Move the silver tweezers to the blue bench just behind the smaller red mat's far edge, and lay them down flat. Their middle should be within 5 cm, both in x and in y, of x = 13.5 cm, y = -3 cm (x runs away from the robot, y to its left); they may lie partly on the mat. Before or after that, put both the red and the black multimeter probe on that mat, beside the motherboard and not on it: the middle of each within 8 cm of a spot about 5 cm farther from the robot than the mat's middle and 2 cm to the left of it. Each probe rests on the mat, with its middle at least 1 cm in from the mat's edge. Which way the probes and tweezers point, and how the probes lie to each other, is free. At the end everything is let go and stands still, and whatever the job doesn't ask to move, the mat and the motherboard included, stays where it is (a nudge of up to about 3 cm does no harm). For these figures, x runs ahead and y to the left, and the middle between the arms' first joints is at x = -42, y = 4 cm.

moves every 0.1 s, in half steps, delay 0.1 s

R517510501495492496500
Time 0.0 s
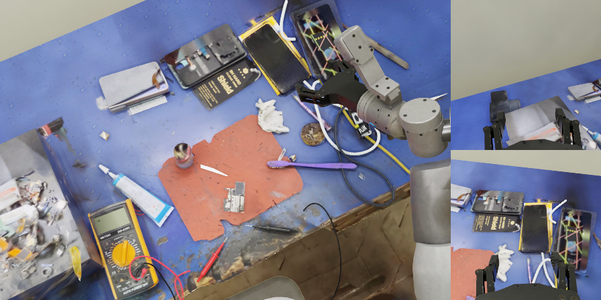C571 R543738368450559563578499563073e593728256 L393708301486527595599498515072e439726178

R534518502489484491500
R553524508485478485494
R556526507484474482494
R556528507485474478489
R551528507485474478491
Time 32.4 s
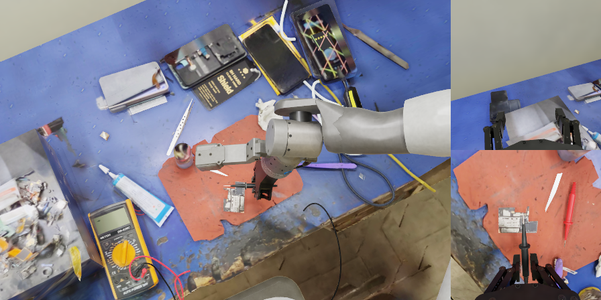C571 R516770324482598499498501600014e597665316 L393708301486527595599498515072e439726178

R471504568500488500490
R471506566503490499490
R473510562503490499490
R472514560500490500490
R476514555501492498490
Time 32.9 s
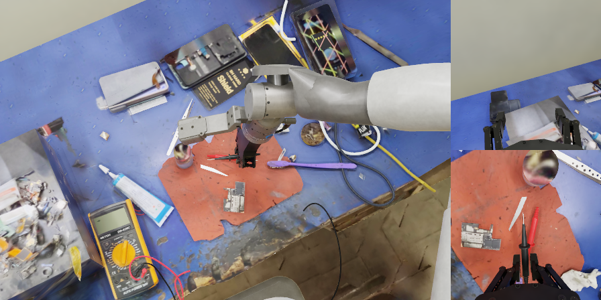C571 R508771340482598497487501599014e584662320 L393708301486527595599498515072e439726178

R486510538
R492516525e484520502
R493522521500498500490e487524501
R492524514
R494518513
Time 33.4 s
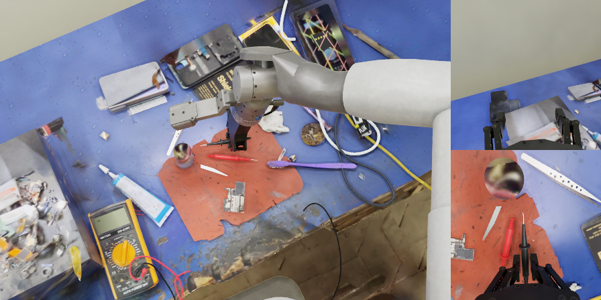C571 R504776348482598497483500599014e576665322 L393708301486527595599498515072e439726178

R497514512
R499510506
R501510503
R502514501
R502516501
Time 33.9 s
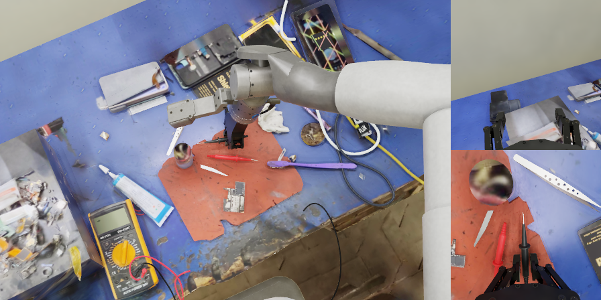C571 R503778350482598497483500599014e574667322 L393708301486527595599498515072e439726178

R503510499
R502506501
R502508501
R502506501500500500514
R502504501500500500509
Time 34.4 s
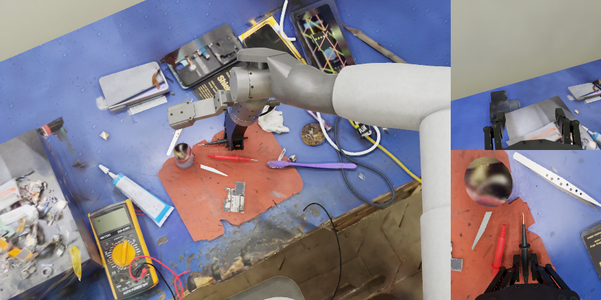C571 R503780350482598497483500599016e573669322 L393708301486527595599498515072e439726178

R502502501500500500506
hold
hold
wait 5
R502470501
R503440499
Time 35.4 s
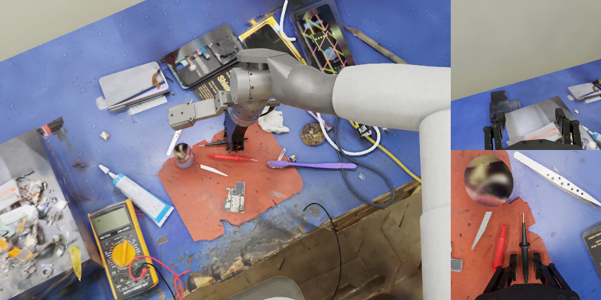C571 R504780349483598497483500599022e574668321 L393708301486527595599498515072e439726178

R511414485502500501540
R519404467502500501540
R527406453502500501538
R530410445502498501519e577466479
R529430449499498502508e566480478
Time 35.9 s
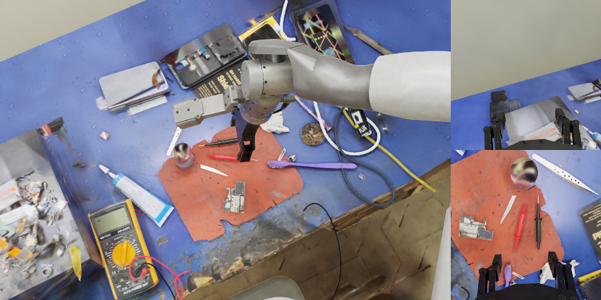C571 R510757340484599498483500599071e587657320 L393708301486527595599498515072e439726178

R523446458
R514472478
R501490492
R499498497
hold
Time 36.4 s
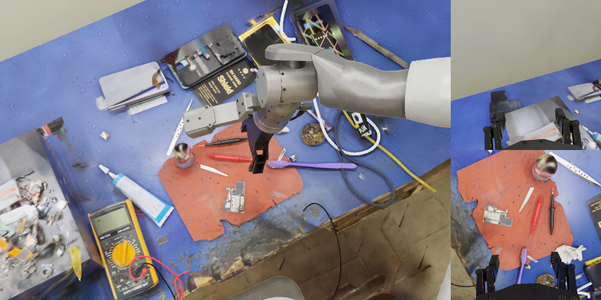C571 R513751335482598497483500598072e595654317 L393708301486527595599498515072e439726178

hold
hold
hold
hold
hold
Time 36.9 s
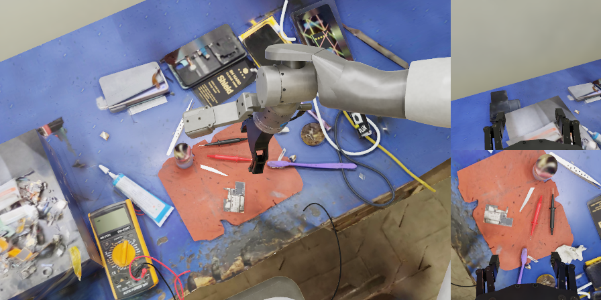C571 R513751335482598497483500598072e595654317 L393708301486527595599498515072e439726178

hold
hold
hold
hold
hold
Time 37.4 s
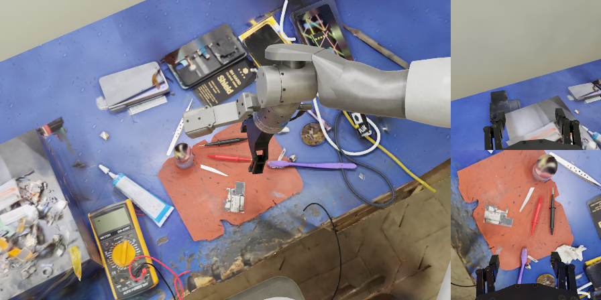C571 R513750335482598497483500598072e595654317 L393708301486527595599498515072e439726178

done
